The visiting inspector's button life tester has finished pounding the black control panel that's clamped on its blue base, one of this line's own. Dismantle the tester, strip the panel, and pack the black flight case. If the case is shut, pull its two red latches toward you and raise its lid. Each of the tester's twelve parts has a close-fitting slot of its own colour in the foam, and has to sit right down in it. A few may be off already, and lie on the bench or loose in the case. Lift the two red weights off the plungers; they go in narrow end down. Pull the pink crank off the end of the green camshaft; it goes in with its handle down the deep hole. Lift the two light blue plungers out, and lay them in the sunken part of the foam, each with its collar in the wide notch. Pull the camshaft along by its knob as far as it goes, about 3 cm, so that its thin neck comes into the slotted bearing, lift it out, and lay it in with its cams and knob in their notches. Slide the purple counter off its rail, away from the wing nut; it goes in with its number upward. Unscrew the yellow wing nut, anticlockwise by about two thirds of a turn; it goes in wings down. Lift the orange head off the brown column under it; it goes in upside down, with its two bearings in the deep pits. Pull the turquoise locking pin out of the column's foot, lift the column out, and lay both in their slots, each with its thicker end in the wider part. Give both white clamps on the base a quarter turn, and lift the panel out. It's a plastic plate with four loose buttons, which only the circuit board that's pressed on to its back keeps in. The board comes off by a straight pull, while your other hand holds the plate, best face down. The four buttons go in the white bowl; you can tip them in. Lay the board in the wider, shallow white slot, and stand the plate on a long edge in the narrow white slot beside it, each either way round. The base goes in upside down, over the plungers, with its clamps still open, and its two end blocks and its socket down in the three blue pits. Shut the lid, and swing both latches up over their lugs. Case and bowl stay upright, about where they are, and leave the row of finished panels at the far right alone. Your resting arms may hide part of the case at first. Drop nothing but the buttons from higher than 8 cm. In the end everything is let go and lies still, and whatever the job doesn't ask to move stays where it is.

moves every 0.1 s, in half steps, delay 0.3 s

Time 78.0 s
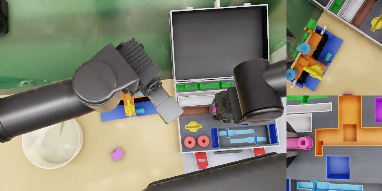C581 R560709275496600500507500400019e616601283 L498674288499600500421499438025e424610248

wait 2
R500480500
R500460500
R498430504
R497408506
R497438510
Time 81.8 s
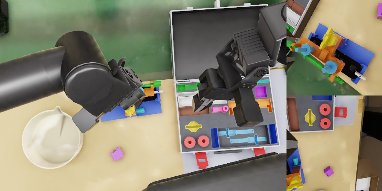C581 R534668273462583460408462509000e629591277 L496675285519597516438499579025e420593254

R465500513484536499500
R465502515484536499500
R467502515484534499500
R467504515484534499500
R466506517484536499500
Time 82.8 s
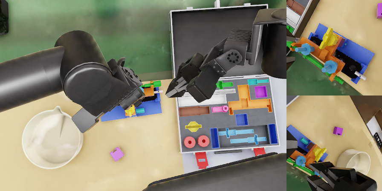C581 R516670284439574472439478576000e627597277 L496675286519597516438499579025e420592254

R475518516484534501500
R480522518484532499500
R485520515486528499500
R487516513490522499500
R493510505494512499500
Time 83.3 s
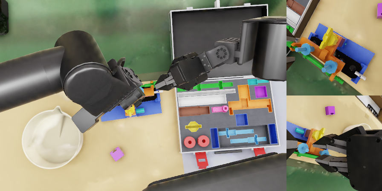C581 R511674289433571481463490592000e624602277 L496675286519597516438499579025e420592254

R496508504496510500500
R495510506494512499500
R493512505492514499500
R493512509494514497500
R495512508494514497500
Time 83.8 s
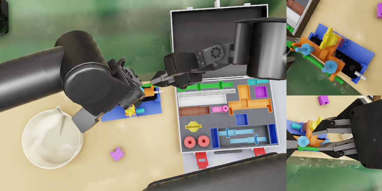C581 R509676291431571486476496597000e623604276 L496675286519597516438499579025e420592254

R495508506496510500500
R498506500
hold
hold
hold
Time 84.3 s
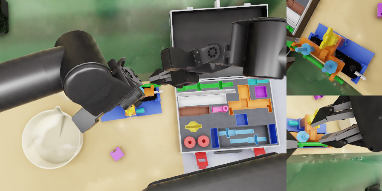C581 R508678293430571490486500599000e622606276 L496675286519597516438499579025e420593254

R494516497 L505520507
R490532497 L509542511496500500500
R488540495 L514556505494500499500
R491542493 L514558503
R494540495 L512546499
R498538496 L510534497
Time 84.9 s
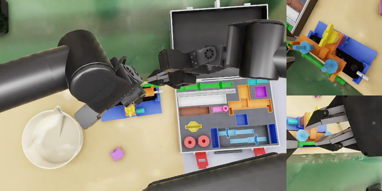C581 R506684293430571490486500599000e620609276 L497682288520597515438500579025e423595255

R500522496 L506518499
R500508496 L502508496
L502504498498500498484
L502504498498500498484
L500502498500500500489
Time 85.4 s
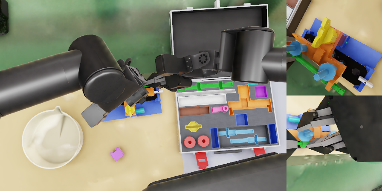C581 R505689293430571490486500599000e617612276 L498687289520597515438501579025e425599255

hold
hold
hold
hold
L500478498
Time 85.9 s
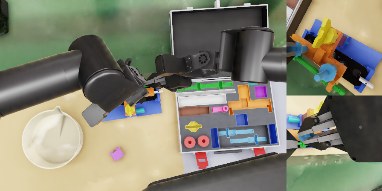C581 R505689293430571490486500599000e617612276 L499687288520597514439501579010e425598255

L500454498
L502440502
L501436506
L501436506
L501436506
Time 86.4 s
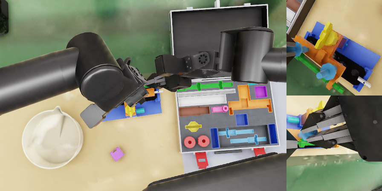C581 R505689293430571490486500599000e617612276 L499681287520597513438502579010e424595256

L501440506502500500491
L499448506502500500491
L499458510504500500492e496486500
L499474506502500500492e498496500
R500490500 L502490504500500498492
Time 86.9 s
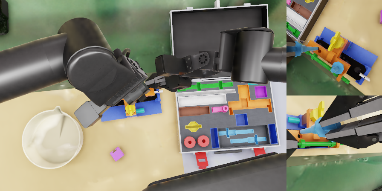C581 R505689293430571490486500599000e617612276 L499667287520597513438502579009e423589257

R500482500
R500478502
R499478506
R498480504
R498480504
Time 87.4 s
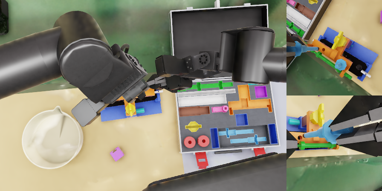C581 R505687292430571490486501599000e618611276 L499665288520597514438502579009e422588257

R498478504
R499484506
R497490506
R498494504
R498494504
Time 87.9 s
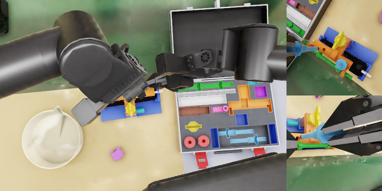C581 R505684292430571490486500599000e619610277 L499664288520597514438502579009e422588257

R498494504
R498494504
R500496502
hold
hold
hold
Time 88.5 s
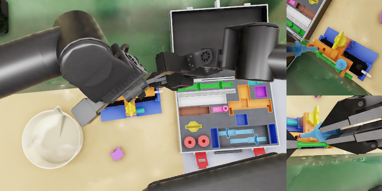C581 R505683292430571490486500599000e620609276 L499664288520597514438502579009e422588256

hold
R506482497512512503526
R514464495524522506526
R532458475525524508520 L508488501507508489492
R545460466525526508505 L516478501512516477492
R556466461522524506500 L525476494512518473492
R558470457520522504500 L531480495512516473492
R543482466514516503500 L527488494508512481492
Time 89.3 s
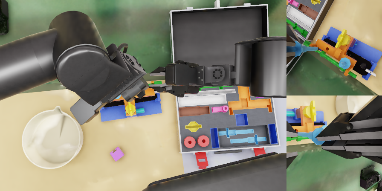C581 R511674292427566518506480598025e629606270 L500662289529594517444502582009e420588254

R543484464514514503500 L529490494508512481492
R553478467520520504500 L541486496510514477492
R545486464512516503500 L531490493508510483492
R539492467510514503500 L531494493507512485492
R538490477514516503500 L532494497508512483492
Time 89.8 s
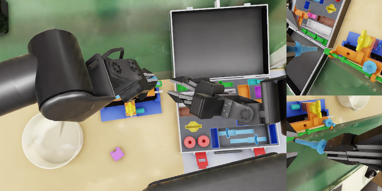C581 R523666286430556544525461589025e640601259 L508658289550584521455504589009e413592247

R535494473512514503500 L529496493506510482492
R524498478508510503500 L519500494503508488492
R520500484508510503500 L519500494503508488492
R519498490510512503500 L520498496505508486492
R517500487508510503500 L517500493505508486492
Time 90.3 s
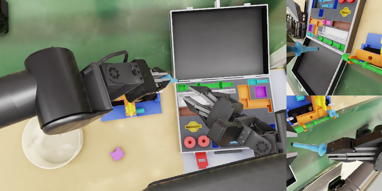C581 R532663281435547560538451579025e645599251 L515655289564574521465503594009e411595243

R515500487508510503500 L517500493505508488492
R513502489508508503500 L515502493503506490492
R506504497512514503500 L515500493505510484492
R503506506520520504500 L514500495510516477492
R496508500514514503500 L507506495506510482492
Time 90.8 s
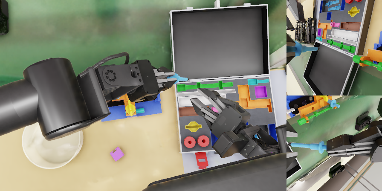C581 R536661280440539569546446571025e645601250 L519655289572567521471502596009e409597240

R497510494 L501510492499502494492
R497506494 L500504496
R500504496
R500504498e503502490
hold
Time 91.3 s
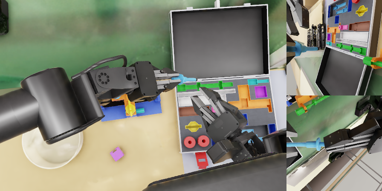C581 R536661281447530579554441560025e642607250 L521654289580557518478500598009e408600236

hold
hold
hold
hold
R497502506506510499500
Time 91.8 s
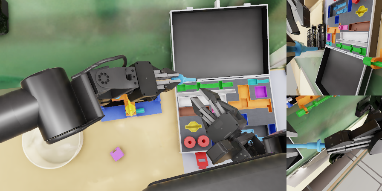C581 R536662281447531579554441560025e641609249 L521655289580557518478500598009e408600236

R495506510514518499500
R483508513508512501500
R480512520
R483506529
R486504527
R486502521
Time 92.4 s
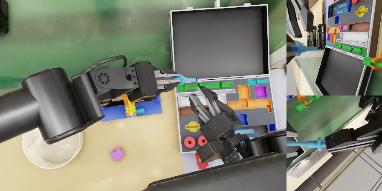C581 R534664285454527585558437552025e637614250 L521655289580557518478500598009e408600236

R488502517
R491502513
R491502513
R491502513
R491502515
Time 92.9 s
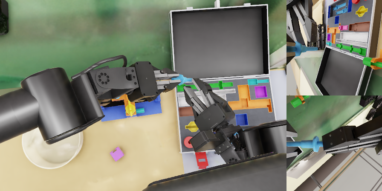C581 R532665289454527585558437551025e635616252 L521655289580557518478500598009e408600236

R491500511
R493498505
hold
R498498500500498502475
R498498500500498502475
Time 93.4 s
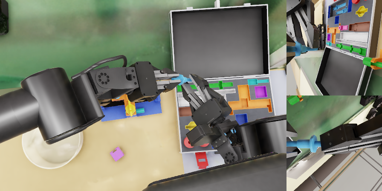C581 R531666291454527585558437551025e634617253 L521655289580557518478500598009e408600236

R502500502500500500486
R502500502500500500492
R502500500500500500492
R502500500500500500492
hold
